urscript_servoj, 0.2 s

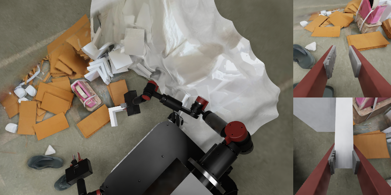R joints 131 -82 -114 -65 41 76 -39, 477 -135 183, 27 43 -86, 84 -55 -1, 19. L joints -74 -83 117 -112 15 44 -15, 469 289 195, 76 -21 -62, -29 -96 -3, 22. Camera 295 -152 1433, 10 -10 -99, -71 -70 0
servoj([2.2831, -1.4387, -1.9948, -1.1260, 0.7097, 1.3325, -0.6747]) # right
rq_move(184) # right
servoj([-1.2880, -1.4556, 2.0425, -1.9512, 0.2698, 0.7679, -0.2619]) # left
rq_move(173) # left

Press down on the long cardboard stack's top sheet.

servoj([2.3047, -1.5716, -2.0170, -1.0703, 0.5302, 1.2545, -0.4442]) # right
rq_move(224) # right
servoj([-1.4559, -1.4541, 2.1100, -1.7258, 0.1569, 0.7595, -0.2234]) # left
rq_move(234) # left
